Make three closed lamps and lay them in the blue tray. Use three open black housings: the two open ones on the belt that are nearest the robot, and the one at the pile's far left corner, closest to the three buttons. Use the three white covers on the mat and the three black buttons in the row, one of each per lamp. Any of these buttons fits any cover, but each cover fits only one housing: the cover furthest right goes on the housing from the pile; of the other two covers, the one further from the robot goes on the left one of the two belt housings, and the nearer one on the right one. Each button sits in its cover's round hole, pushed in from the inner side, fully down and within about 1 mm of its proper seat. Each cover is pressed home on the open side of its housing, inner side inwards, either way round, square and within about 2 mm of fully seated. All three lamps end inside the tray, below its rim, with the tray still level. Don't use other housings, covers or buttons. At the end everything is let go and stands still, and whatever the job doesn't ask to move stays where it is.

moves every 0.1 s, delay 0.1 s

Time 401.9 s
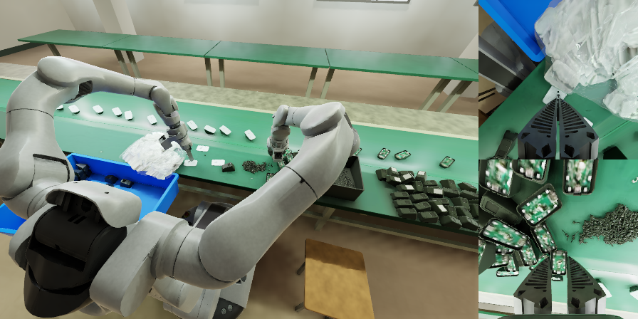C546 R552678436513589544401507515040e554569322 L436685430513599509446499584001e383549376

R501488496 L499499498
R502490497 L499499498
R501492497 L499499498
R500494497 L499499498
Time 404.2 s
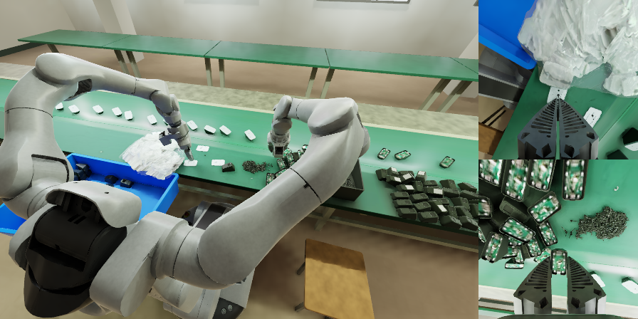C546 R551670434513589544401507515040e555565319 L438683428512599507476496597001e384546375

L507496499503519502500
L507495498502520502500
L507495499502520502500
L507495499502520502500e501497498
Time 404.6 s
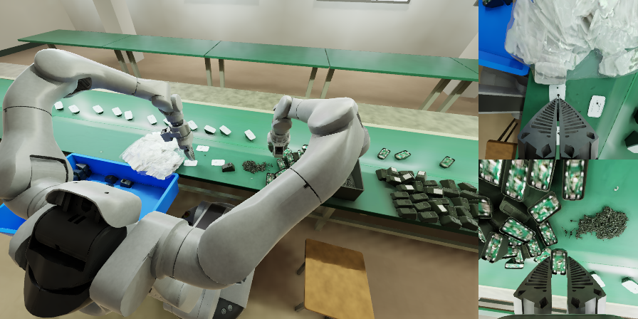C546 R551670434513589544401507515040e555565319 L440681427510599506503493600001e386544373

L507496499502520502500e500497498
L508496498502520501500
L507496497502520502500
L507495498502520502500
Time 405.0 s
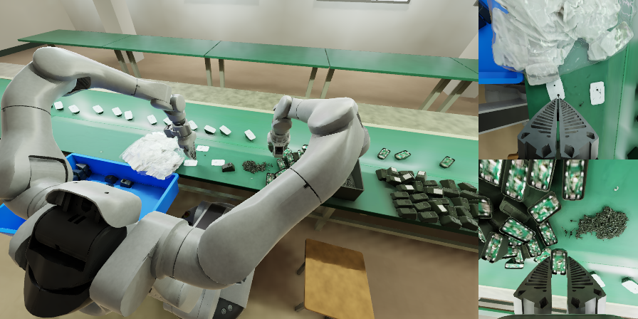C546 R551670434513589544401507515040e555565319 L442680426509599506530491595001e387543373

L507496498502520502500
L506496498502520502500
L506496497502520502500
L506496498502520502500
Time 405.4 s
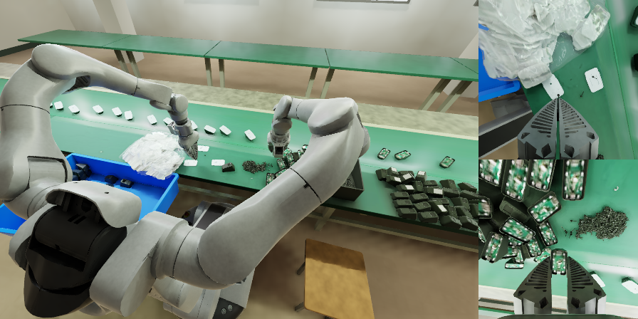C546 R551670434513589544401507515040e555565319 L444679425507600506552491585001e388541372

L506496497502520502500
L506496498502520502500
L506495498502520502500
L505496498502520502500e512493495
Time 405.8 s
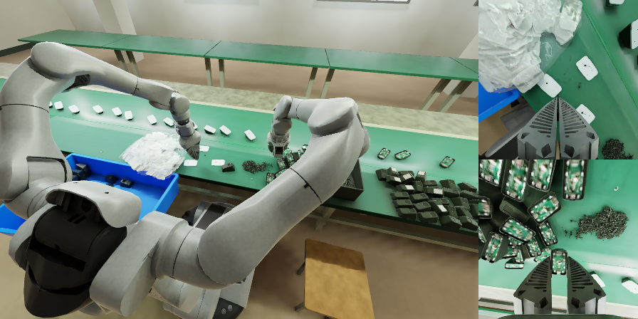C546 R551670434513589544401507515040e555565319 L446677423506600507576491565001e390540371

L506496498502520502500e514493494
L509495500502521502500
L515505494499519503500
L518514489497516504500
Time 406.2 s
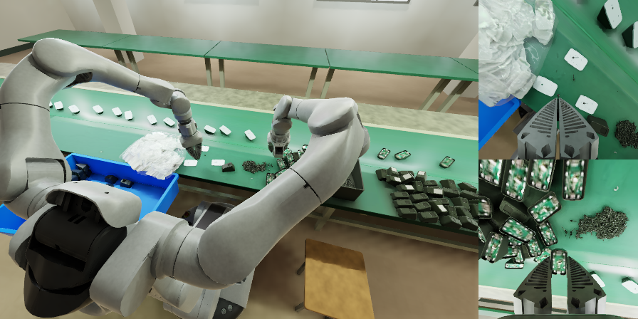C546 R551670434513589544401507515040e555565319 L448676422505600507590492542001e394539370

L516515488497511503500
L511514491497507502500e525508501
L510513493497506502500e525507499
L511511493498505502500
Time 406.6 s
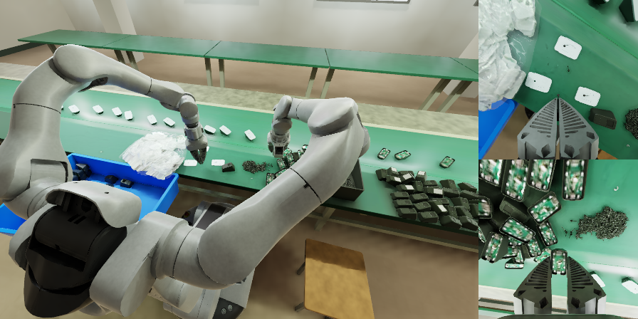C546 R551670434513589544401507515040e555565319 L453681418502600503595497530001e402543371

L509511493498504501500
L507509493498503501500
L505508496e514504498
L503507497e514502496
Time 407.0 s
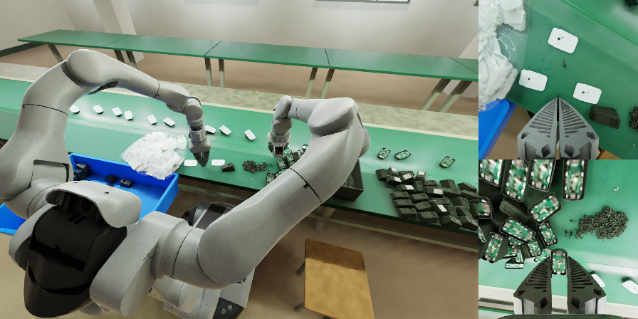C546 R551670434513589544401507515040e555565319 L456684417500600501596499527001e407545372

L503505499
L504503500
L503504500
L501505499
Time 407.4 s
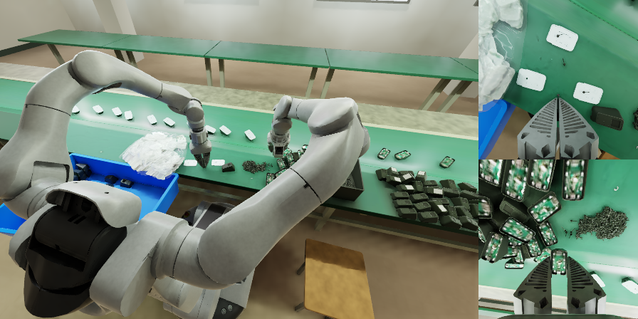C546 R551670434513589544401507515040e555565319 L456686416500600501597500526001e410546371

L501505499
L501504499e507501498
L501504500e508501497
L503501500
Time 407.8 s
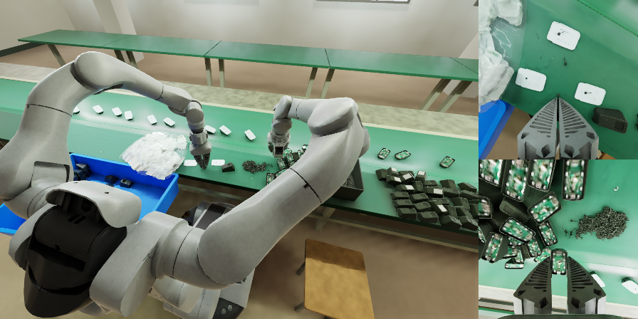C546 R551670434513589544401507515040e555565319 L456687416500600500597500526001e411546371

L503500500
L503500500
L503500500
hold
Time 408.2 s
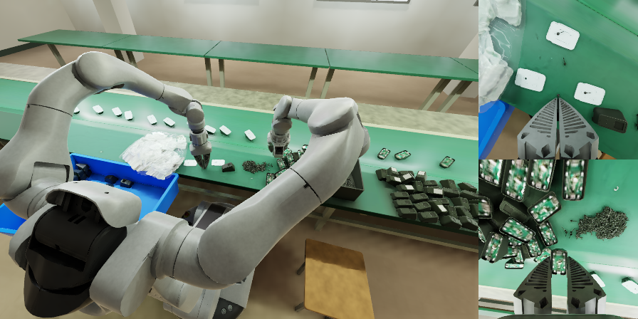C546 R551670434513589544401507515040e555565319 L456687416500600500597500526001e412546370

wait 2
L501500500500501499510
L501500500500501500510
L499500500500500500507
hold
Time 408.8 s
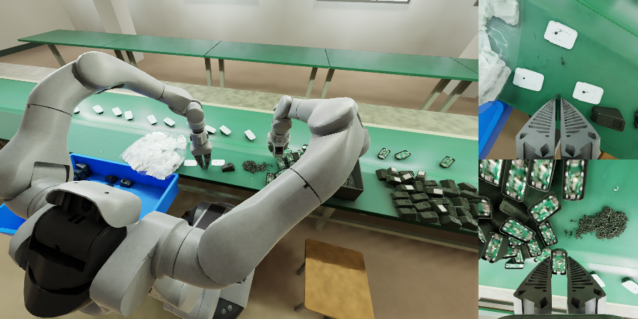C546 R551670434513589544401507515040e555565319 L457687416501600500597499525009e412546370

hold
hold
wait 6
R493499498499501502490 L500497500
R485497495498503504490 L500493500
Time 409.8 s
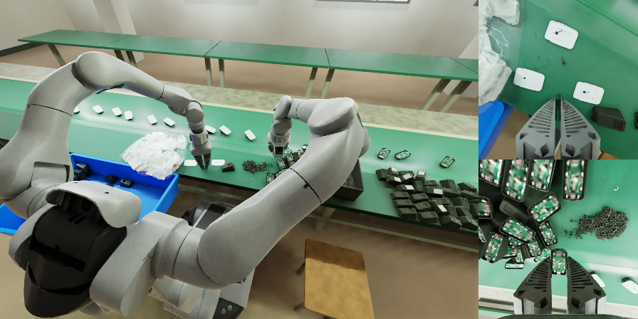C546 R551670433513589544401507515040e555565319 L457687416501600500597499525009e412546370

R474493493497504507490 L500489500
R466490493497505509490 L500486498498499499500
R468490493497505508490 L502487496498498498500
R468491493496505508490 L504488497497497495500
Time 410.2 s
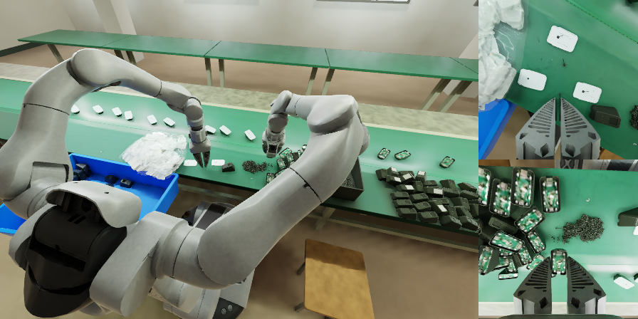C546 R542669429507592538403498522040e554564319 L456684416501600500597499526009e410544370

R464491491496505509490 L504490496496495493500
R465490492496506509490 L504490496495494492500
R478492496498503506490e500503502 L502494497496496495500
R477492496498503506490e501504502 L503495497496496494500
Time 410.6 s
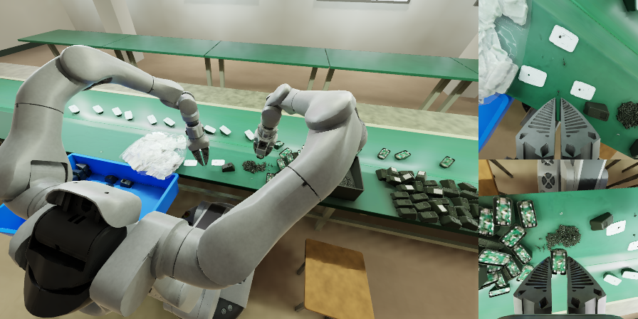C546 R529666425498595532406488530040e553562320 L457680416509599496594493532009e405543371

R472494491496505508490 L503494496495494492500
R464493490495506510490 L503493495494493491500
R477495495498503506490 L503495496496496494500
R477494496498503505490 L503495496495496494500
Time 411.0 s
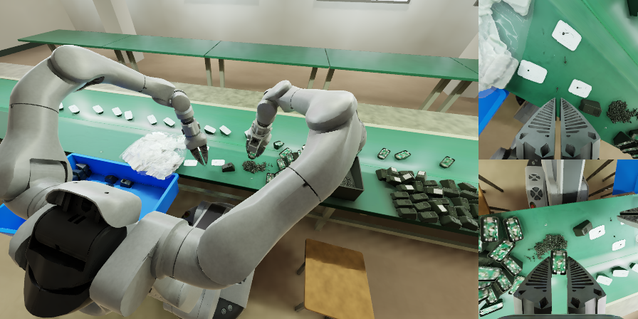C546 R519664421490596527410479537040e553563320 L457677415519598491591486539009e398543372

R470492493497505508490 L504494495494494492500
R464490492496506510490 L502494496494493491500
R478493496498504506490 L502497496496495494500
R478493496498504505490e502505500 L503495496495495494500
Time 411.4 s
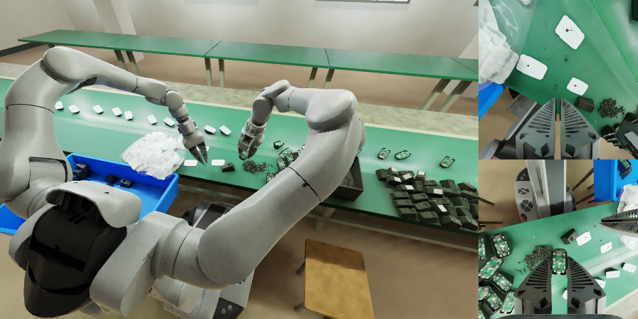C546 R508662417481595523415472545040e553563320 L458675415529595487586480547009e392544373

R469492493496506508490e503507500 L504493496494494492500
R466494490495507510490 L503493496494493491500
R470495491495508512490 L504493495493491489500e467512505
R470493492494509514490 L505491494491490486500e461515504
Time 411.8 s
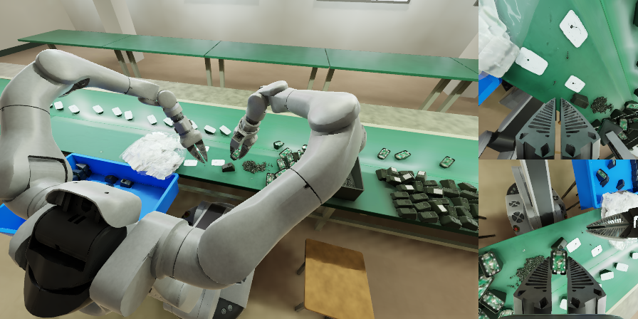C546 R497660414472594520423466553040e553564320 L459672414540590484579474555009e385546374

R481495496493509515490 L502491495490489486500
R490498499493509515490 L503490494490489486500
R495499500493510515490 L505489494491489486500
R495499500493510515490 L505489494491490486500e464521498
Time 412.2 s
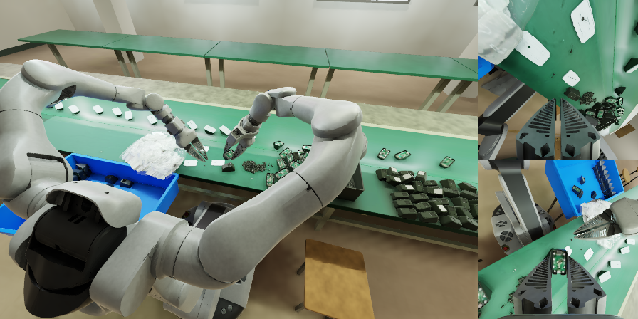C546 R490658411455588515438457566040e556569319 L460668413559579482565468569009e371552375

R495499500493510515490 L505488495490490485540e465524498
R495499500493510516490e508526495 L504490496490490486540
R496499500493510516490e508527494 L506488496489491486530
R497502500492510515490 L508486497489491485511
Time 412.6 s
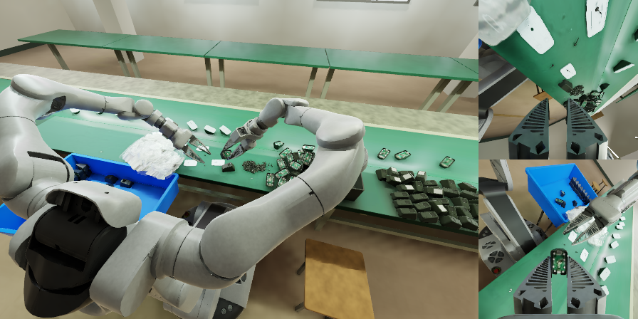C546 R487658411439578514458453578040e559577317 L462663412575564482548467581048e360559374

R496501500492509515490 L507486498489492485505e481526499
R496499500493509515490 L508485499490492486500
R498501500496506509490 L503494499493495492500
R498501500496506508490 L504493499494496492500
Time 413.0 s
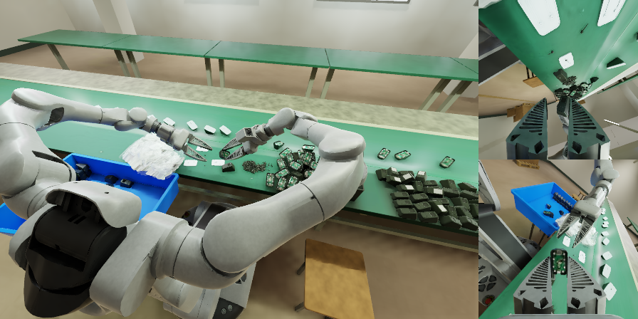C546 R485658410426566515477456587040e561585315 L464658412587547483533470590055e354568374

R496498501496507510490 L506489499494495491500
R498500500496506510490 L504492499494495492500
R497501499494507511490 L504493499495497493500
R496500499493509514490 L504494500496497494500
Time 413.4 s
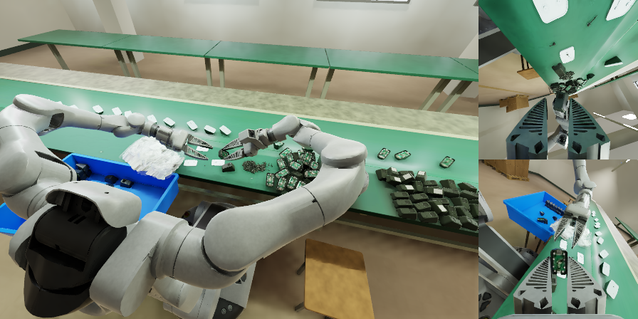C546 R484657409420557517490458590040e562589312 L466655412592536486525474593055e352572374

R498502499495506509490 L502497500497498496500
R498503499495506509490 L501498500
R496500500494508513490
R496501499493509514490
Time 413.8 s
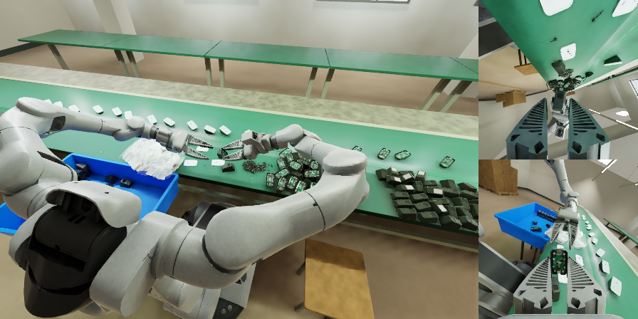C546 R482657409414547521503464593040e563593310 L466654412594532487522476595055e351574374

R496502498492509514490 L501498500
R497502498494507510490e503517488
R499504498496505507490e502514490
R500504499498503503490
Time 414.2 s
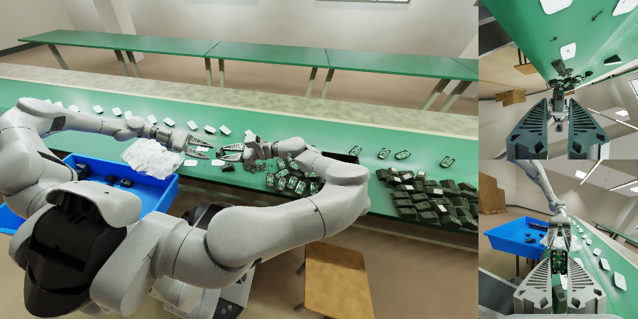C546 R480657408410532528520475595040e565599305 L466654412594531487522476595055e351574374

R500503500
hold
hold
hold
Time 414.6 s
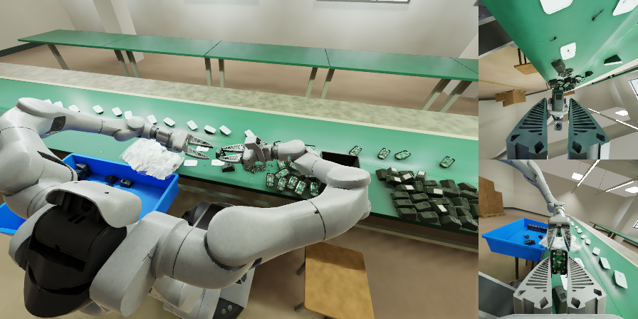C546 R480657408409531529522477595040e565600304 L466654412594531487522476595055e351574374

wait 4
L505501499
L510503498
L514505497
L514506496
L513506496
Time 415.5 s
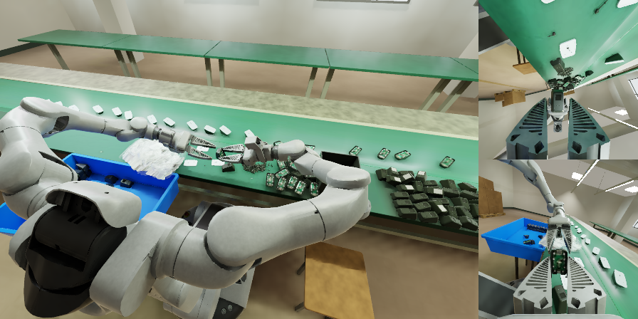C546 R480657408410531529522477595040e565600304 L470654411594531487521476595055e353574375

L508505497
L506505497
L506505498
L506505497
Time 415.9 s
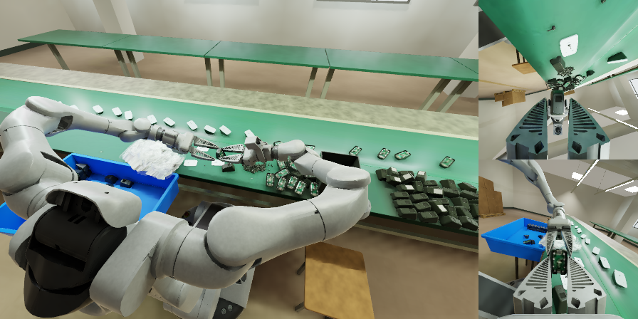C546 R480657408410531529522477595040e565600304 L474655411594531487521476595055e355575377

L505505497
L504504498
L504504498
L504504498
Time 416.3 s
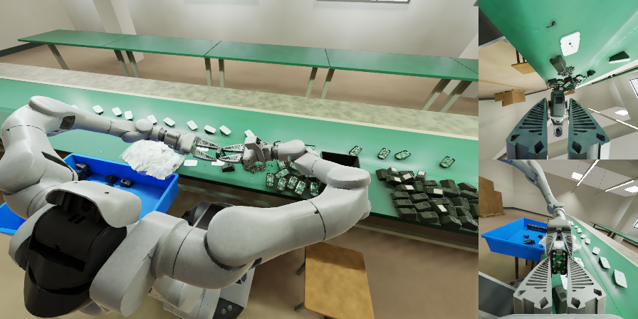C546 R480657408410531529522477595040e565600304 L476656410594531487521476595055e357575377

L504504498
L502504499500500501492
L500503499500500501492
L500502499500500501484
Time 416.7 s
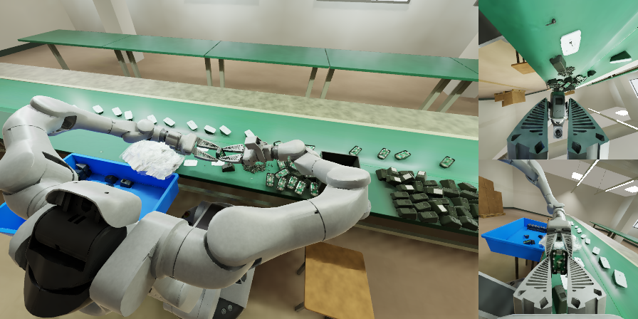C546 R480657408410531529522477595040e565600304 L477656410594531487521476595052e357575378

L500502499500500501484
L500502500501500501484
L500501499501501500485
L500501499500501500492
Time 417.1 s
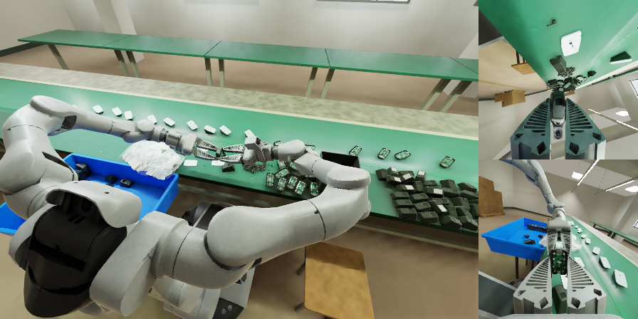C546 R480658408410531529522477595040e565600304 L477657410594531487521476595036e357575378

L500501499500500500492
L500501499500500500492
hold
hold
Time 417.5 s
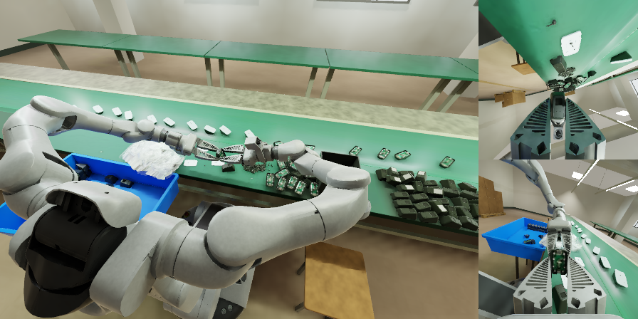C546 R480658408410532529522477595040e565600304 L477657410594531487522476595036e358575378

hold
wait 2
R500499500500500500516
R500499500500500500516
R500499500500500500513
